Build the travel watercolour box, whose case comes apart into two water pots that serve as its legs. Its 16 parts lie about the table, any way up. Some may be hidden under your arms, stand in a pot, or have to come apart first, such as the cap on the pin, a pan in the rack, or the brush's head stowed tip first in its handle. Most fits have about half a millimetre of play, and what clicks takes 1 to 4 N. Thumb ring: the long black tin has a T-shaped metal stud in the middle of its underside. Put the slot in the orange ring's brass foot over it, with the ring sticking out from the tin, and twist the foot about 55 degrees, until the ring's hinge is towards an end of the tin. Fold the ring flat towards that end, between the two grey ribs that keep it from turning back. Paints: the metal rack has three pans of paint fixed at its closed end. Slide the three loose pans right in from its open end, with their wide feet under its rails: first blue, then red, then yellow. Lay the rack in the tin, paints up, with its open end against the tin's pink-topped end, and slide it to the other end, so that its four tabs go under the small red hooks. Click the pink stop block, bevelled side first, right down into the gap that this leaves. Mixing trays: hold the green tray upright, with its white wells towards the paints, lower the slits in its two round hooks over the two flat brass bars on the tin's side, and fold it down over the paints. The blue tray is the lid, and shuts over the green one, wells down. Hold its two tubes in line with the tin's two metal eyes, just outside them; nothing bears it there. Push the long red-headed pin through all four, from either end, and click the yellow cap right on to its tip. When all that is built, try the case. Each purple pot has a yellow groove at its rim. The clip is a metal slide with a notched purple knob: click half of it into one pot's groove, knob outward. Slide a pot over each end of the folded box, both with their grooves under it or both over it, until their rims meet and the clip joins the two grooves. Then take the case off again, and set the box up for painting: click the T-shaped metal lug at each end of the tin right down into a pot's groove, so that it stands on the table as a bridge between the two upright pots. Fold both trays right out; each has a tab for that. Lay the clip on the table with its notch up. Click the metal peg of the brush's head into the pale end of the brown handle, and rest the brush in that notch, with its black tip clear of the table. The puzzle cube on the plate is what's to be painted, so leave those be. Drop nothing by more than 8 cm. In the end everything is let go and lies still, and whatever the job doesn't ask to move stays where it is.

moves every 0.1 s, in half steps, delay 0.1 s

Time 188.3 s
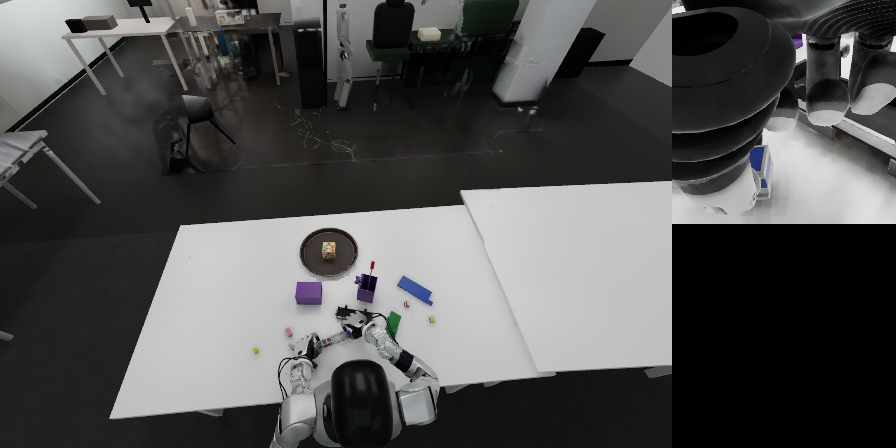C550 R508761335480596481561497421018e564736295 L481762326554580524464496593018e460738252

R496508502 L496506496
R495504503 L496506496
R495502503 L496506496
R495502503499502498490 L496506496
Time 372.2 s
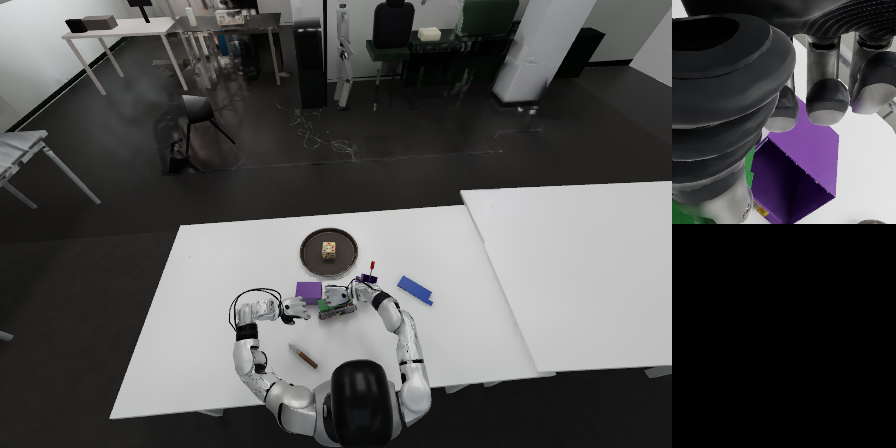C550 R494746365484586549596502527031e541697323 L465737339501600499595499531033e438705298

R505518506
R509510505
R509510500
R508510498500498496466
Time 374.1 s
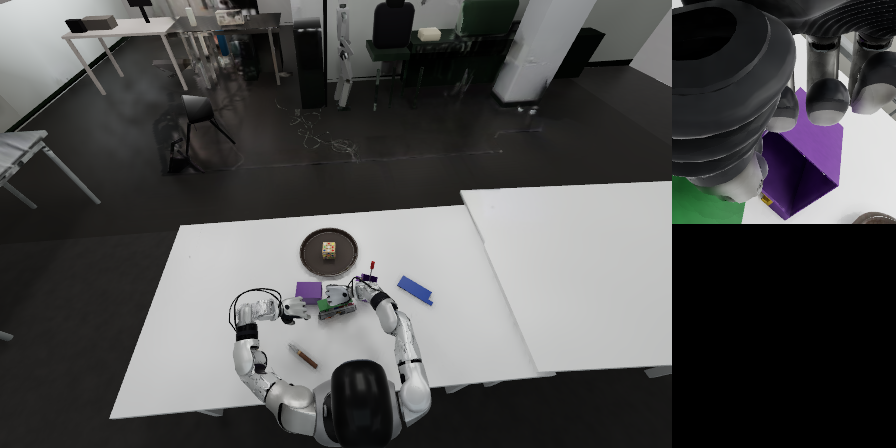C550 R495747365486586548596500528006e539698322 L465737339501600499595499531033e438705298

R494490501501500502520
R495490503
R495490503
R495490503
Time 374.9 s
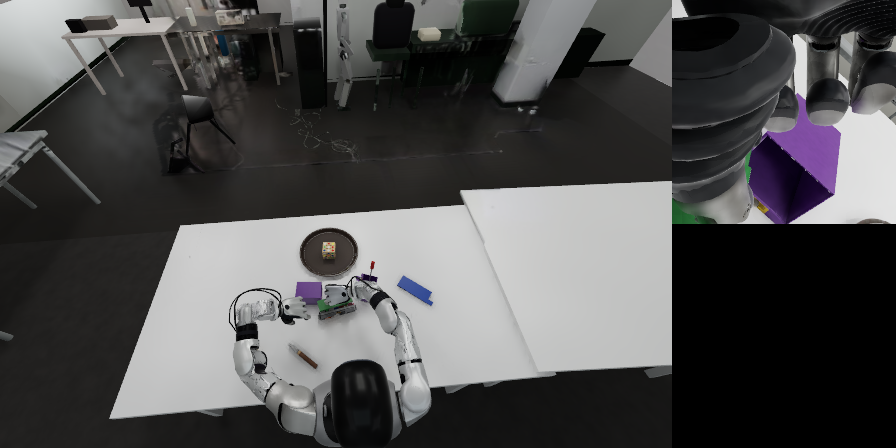C550 R494746365485586548596501529031e538698322 L465737339501600499595499531033e438705298

R504516498496498497500
R504518498497496495500
R510518502
R511518504
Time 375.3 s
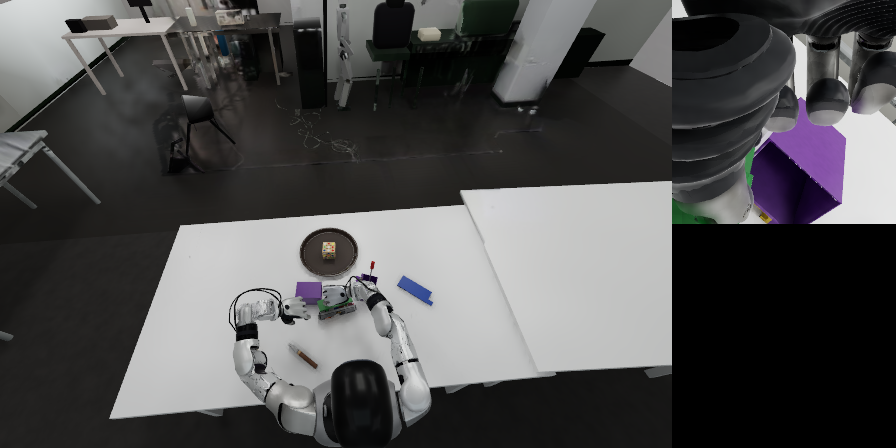C550 R493747365483587546595502531031e535701321 L465737339501600499595499531033e438705298

R513520503
R509516500
R508514498
R506510499
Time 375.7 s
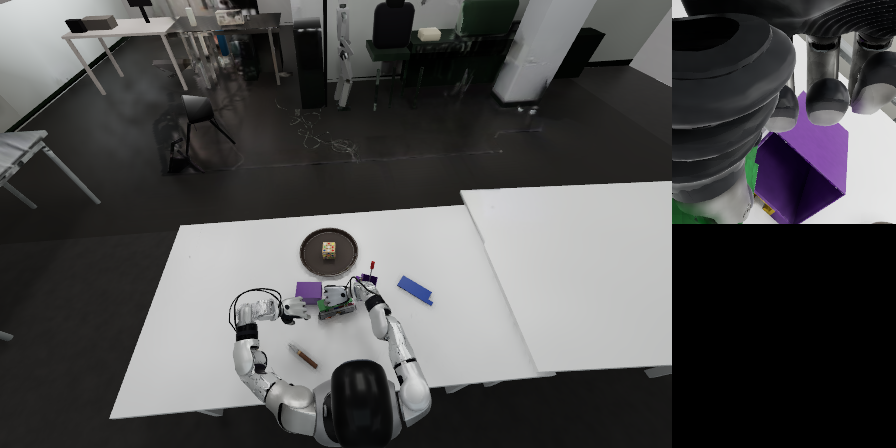C550 R493748365484587547595501531031e533704320 L465737339501600499595499531033e438705298

R506510499
R506510499
R506510499
R504508498
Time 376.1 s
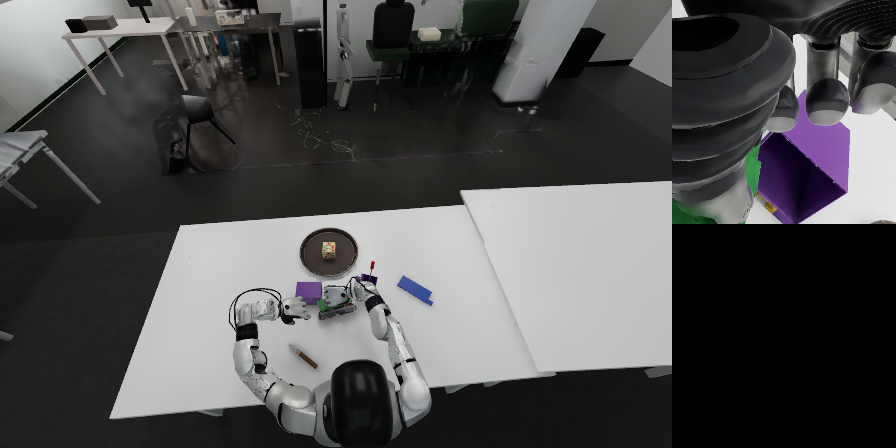C550 R494749365484587547595501531031e533705320 L465737339501600499595499531033e438705298

R502506499
R502506499
R502504499
R502504499
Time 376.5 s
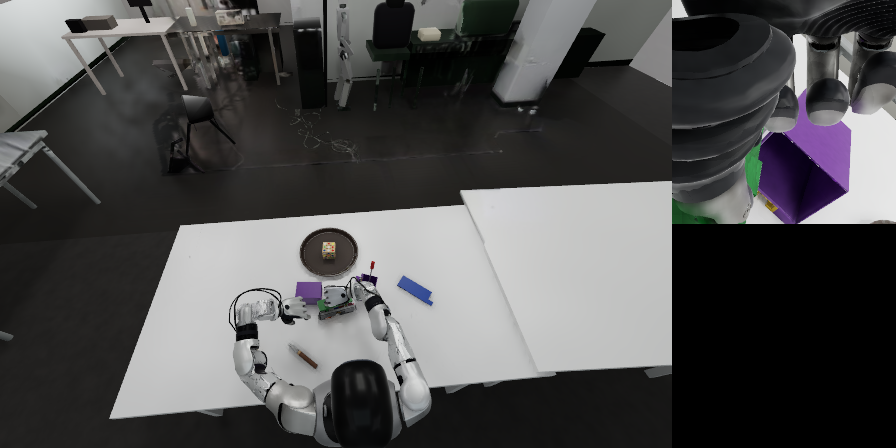C550 R494749365484587547595501531031e533705320 L465737339501600499595499531033e438705298

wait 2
R502504499498500501467
R502506499498500501467
R500504500500500500484
R500504500500500500484
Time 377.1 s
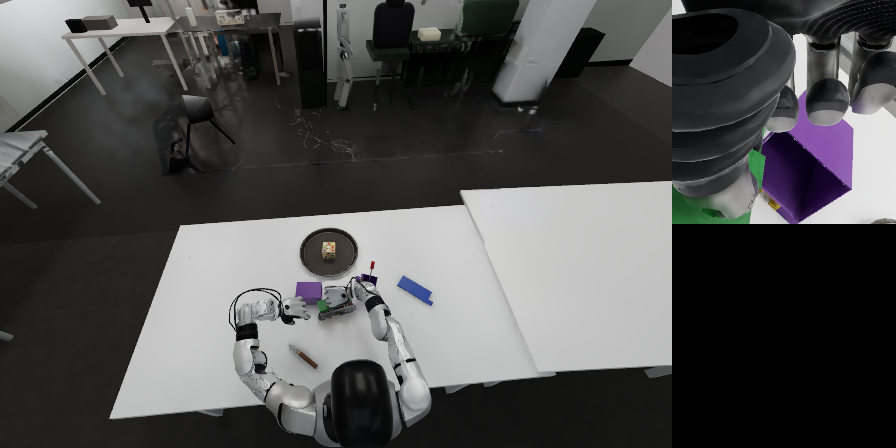C550 R494750365484587547595501531019e533705320 L465737339501600499595499531033e438705298

R500504500500500500484
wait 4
R498500505506498504490
R500498496513504505490
R502494490527508509490
R505490484540512514490e620432521
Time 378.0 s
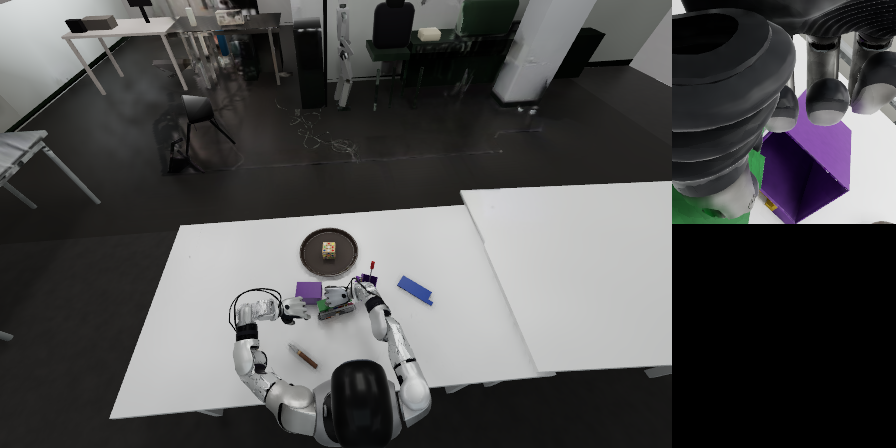C550 R494750365482586548595501532019e535705320 L465737339501600499595499531033e438705298

R507486479554516518490e637434519
R488480453550510520490e608452507
R465478439532498520490
R471482454523492515490
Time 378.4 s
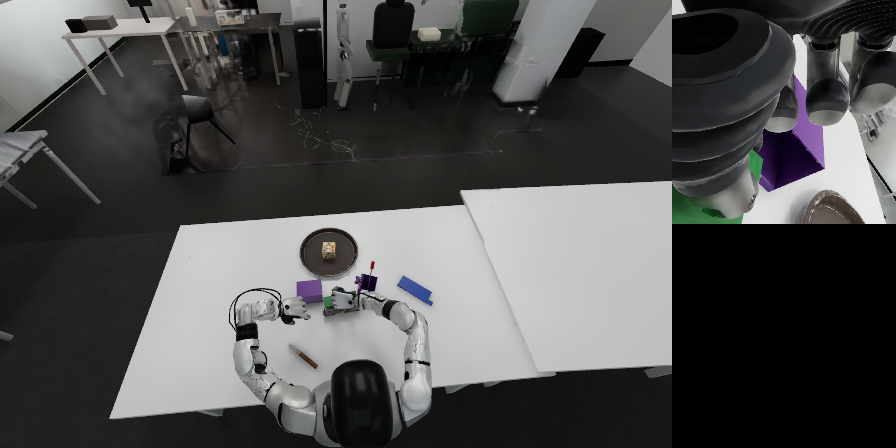C550 R499749366486569571598498522019e551698322 L465737339501600499595499531033e438705298

R482482469525494514490
R491482473529496514490
R492482470529494513490
R489486474519494511490
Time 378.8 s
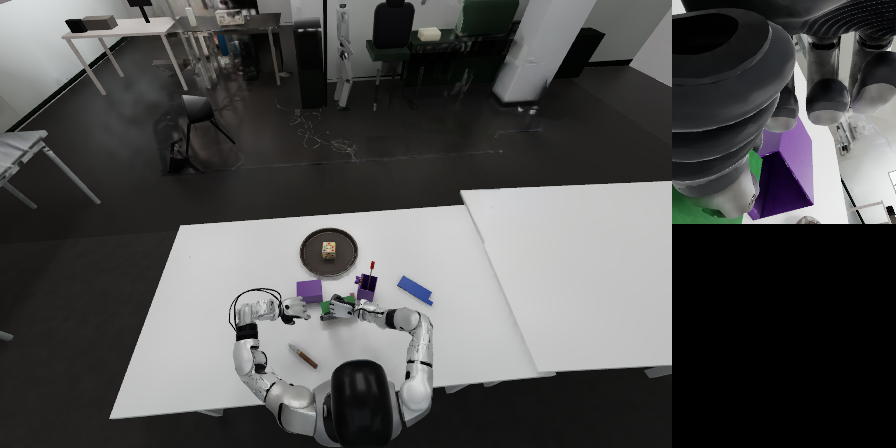C550 R498748361481556581597500523019e555699322 L465737339501600499595499531033e438705298

R490488476516494510490
R491490478516494510490
R492490475521494510490
R490492480512494507490
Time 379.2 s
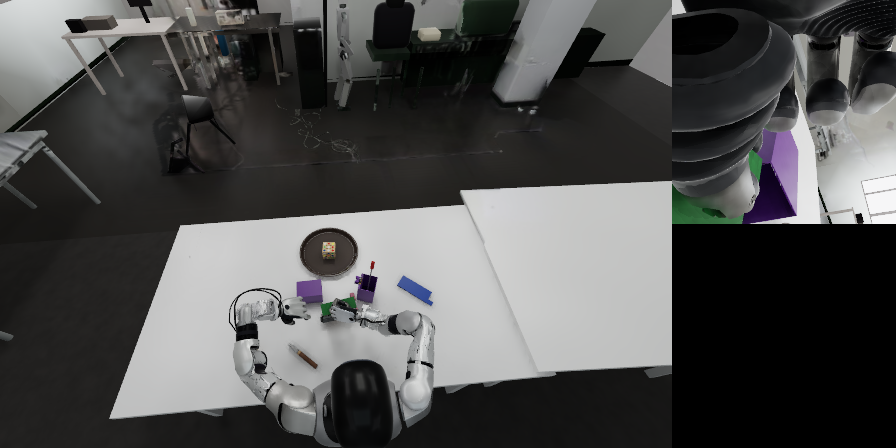C550 R498747358479545587597501523019e556701321 L465737339501600499595499531033e438705298

R492492479511494508490
R492494479511496508490
R490494480508496507490
R490496485504496503490
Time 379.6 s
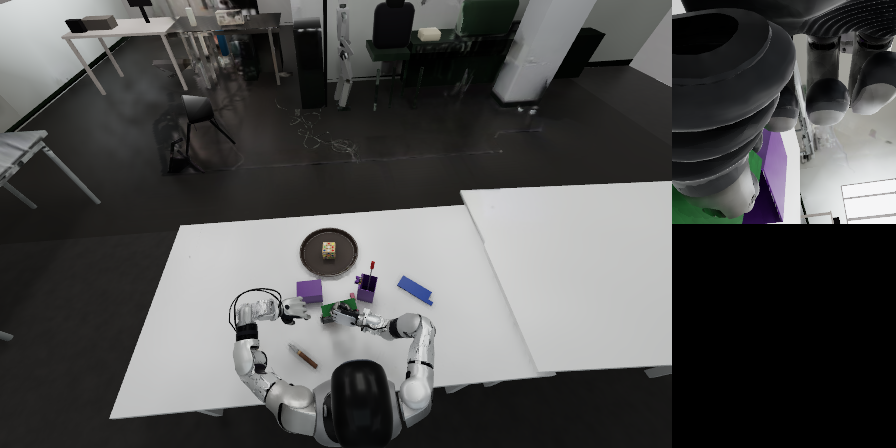C550 R499746357477537590597502523019e557703321 L465737339501600499595499531033e438705298

R489496487
R490496489497494504490
R488496490497494504490
R489496492497496504490
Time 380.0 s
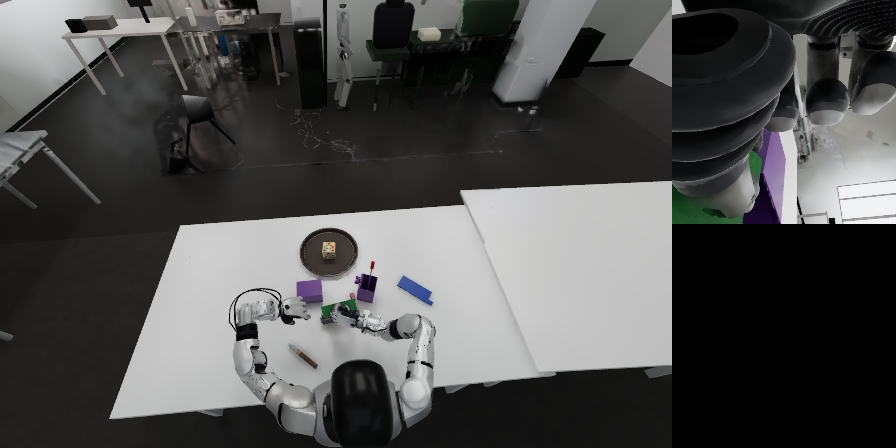C550 R499746356477535591597502524019e557703321 L465737339501600499595499531033e438705298

R490496494
R493496495
R496496497
R497496499
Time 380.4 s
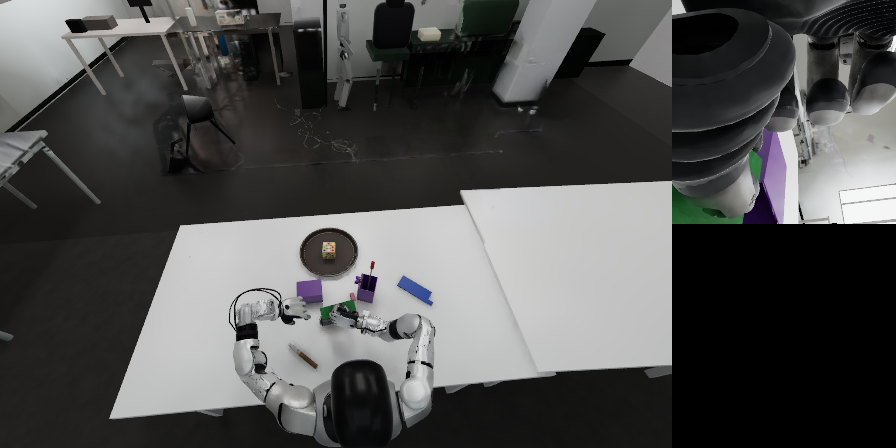C550 R498746355475536590597503525019e557703321 L465737339501600499595499531033e438705298

hold
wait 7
R501498497500500500507
R504498494
R504498489
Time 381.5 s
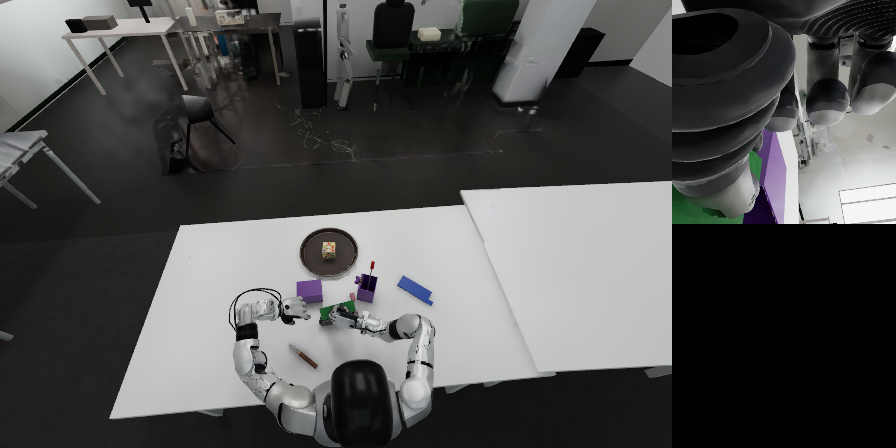C550 R498746354475537590597503525019e557703321 L465737339501600499595499531033e438705298

R504500489
R505500487
R507500483
R508502480e519506493
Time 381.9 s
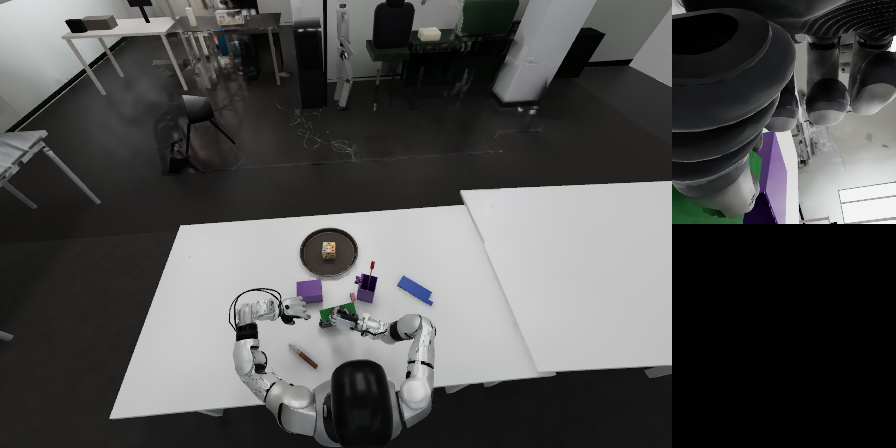C550 R498746352475537590597504525019e558703321 L465737339501600499595499531033e438705298

R509502478e521506492
R506502477499498498500
R503504474
R505506475496498500500
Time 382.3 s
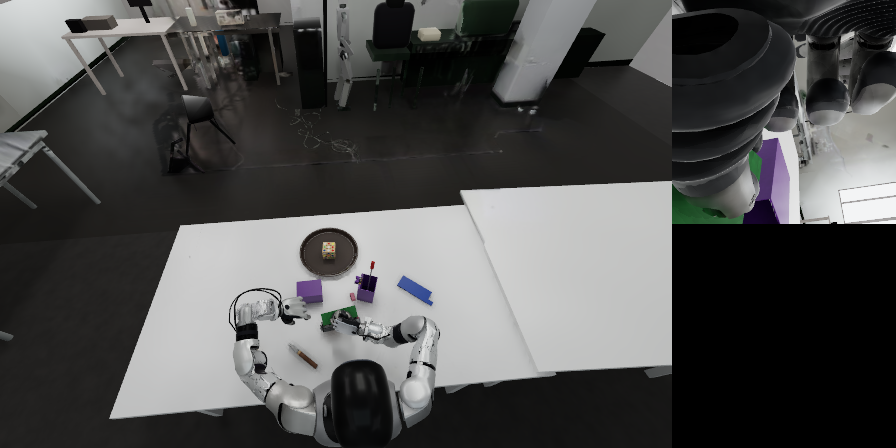C550 R499746349476537590597504525019e560704320 L465737339501600499595499531033e438705298

R505508475
R508512476495498498500
R507514474494498496500
R508518471493498495500
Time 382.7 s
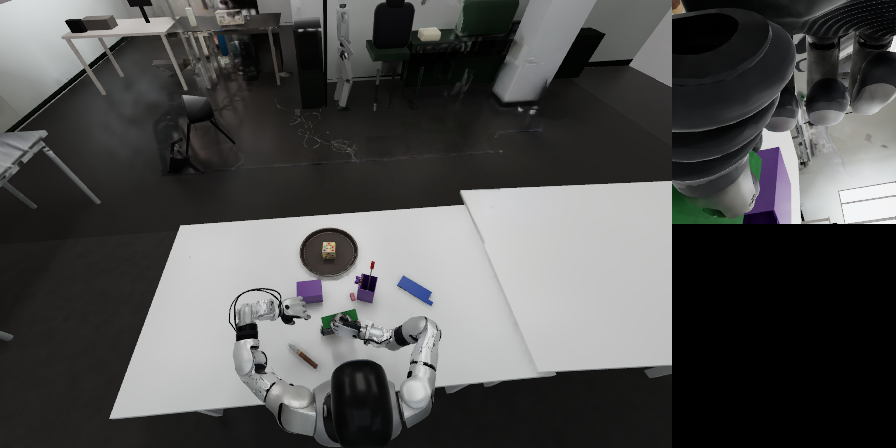C550 R500746346475538589597505525019e561704319 L465737339501600499595499531033e438705298

R510522471492498493500
R510526471490498494500
R510528471490498494500
R510530475490498494500
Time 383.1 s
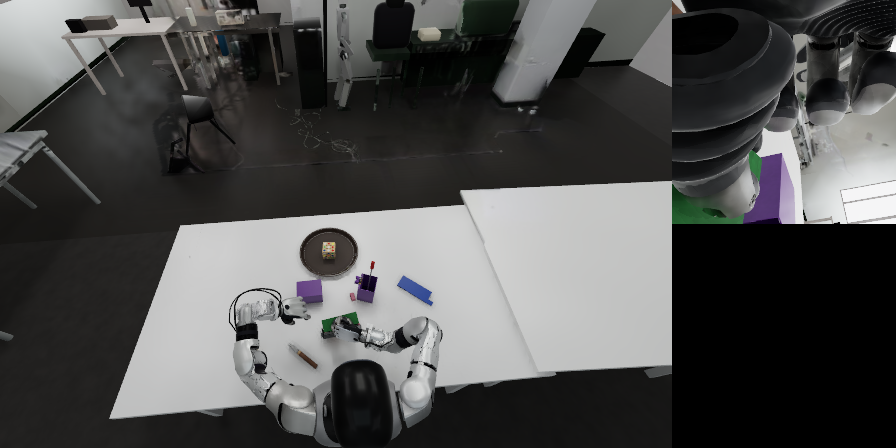C550 R500746343475539588597507524019e562704319 L465737339501600499595499531033e438705298

R509532473491496491500e512516492
R511536472491498491500
R509536473490498489500
R509538473490496489500
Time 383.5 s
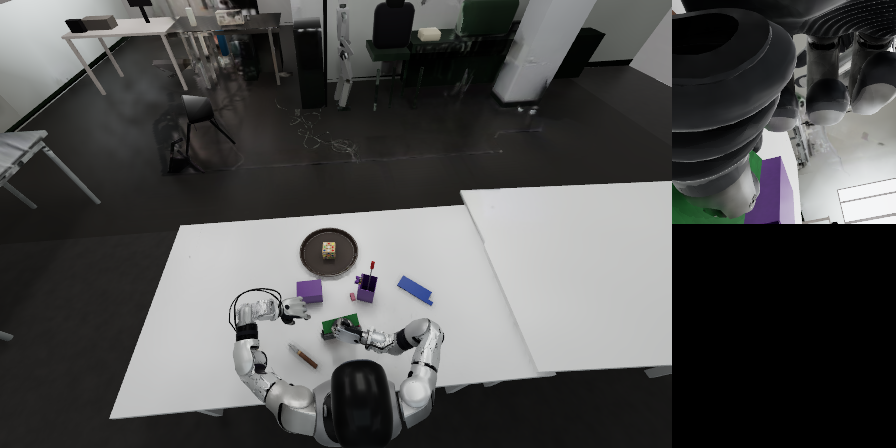C550 R500746341474539588597508524019e563705318 L465737339501600499595499531033e438705298

R511542472488496488500
R510540475488498490500
R512538479490498489500
R512536479490498489500
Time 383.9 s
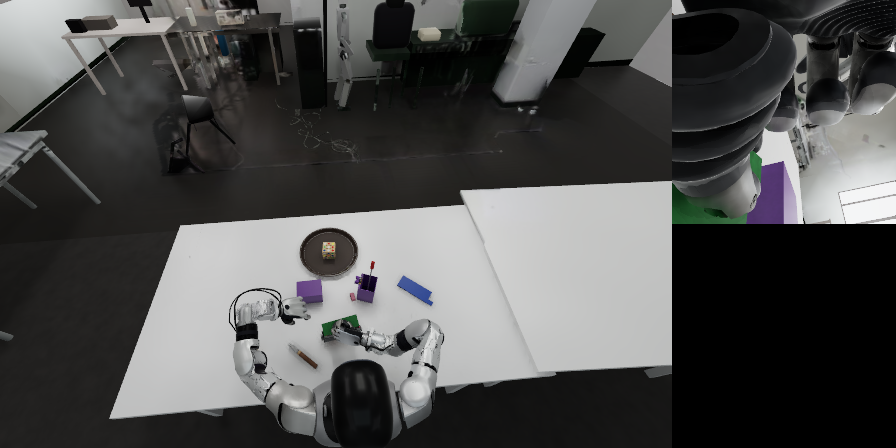C550 R500746340473540588596509525019e563706318 L465737339501600499595499531033e438705298

R511536481492498488500
R512536483491500487500
R512536483491500487500
R512536483489498487500
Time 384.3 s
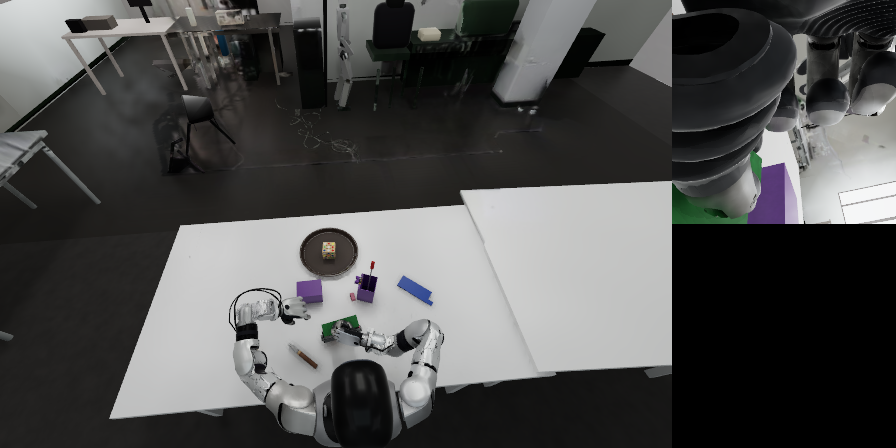C550 R500746340473540588596509525019e563706318 L465737339501600499595499531033e438705298

R512534483490498489500
R512534483490498489500
R513534485490500489500
R513534485490500489500
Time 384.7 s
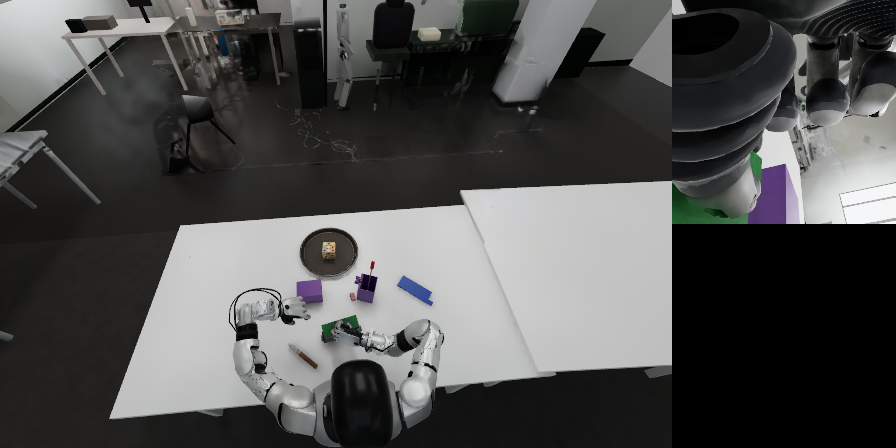C550 R500747340473540588596509526019e563706318 L465737339501600499595499531033e438705298

R513534485490500489500
R513534485492500488500
R513534485492500488500
R513534485490500489500
R512526483496500493500
R509518482503500496500
R511518477504498496500
R511520477502498495500
R512520474499498494500
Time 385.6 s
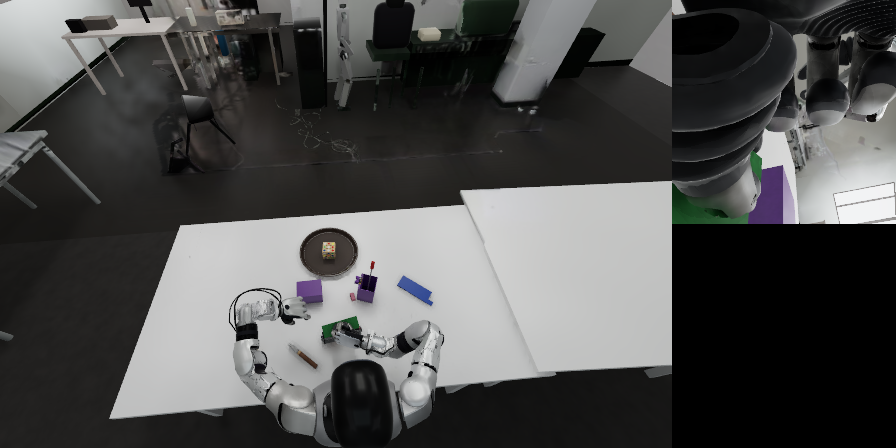C550 R500747338473537589596509526019e563707318 L465737339501600499595499531033e438705298

R512520474496500493500
R511522472494498492500
R511522472491498491500
R513524471487498491500
